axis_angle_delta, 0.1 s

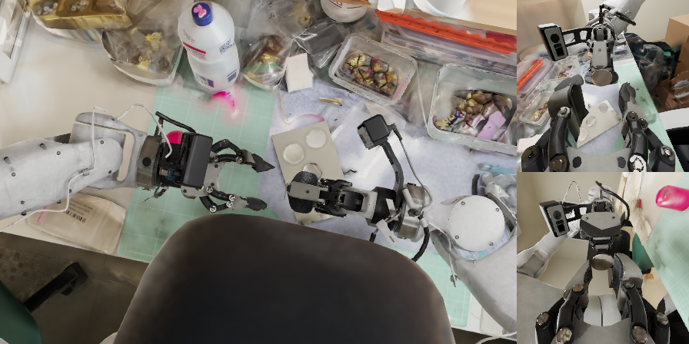R 313 -13 206, 1 100 0, 17 0 -98, 27. L 310 29 206, 0 -100 0, -98 0 -17, 42. Camera 150 4 1100, 19 4 -98, 20 -98 0

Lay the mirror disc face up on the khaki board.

right position: 0.0 0.0 0.0; rotation: 0.29 -0.82 -0.49 0.1; gripper: 1.2
left position: 0.0 -0.4 0.0; gripper: 4.2
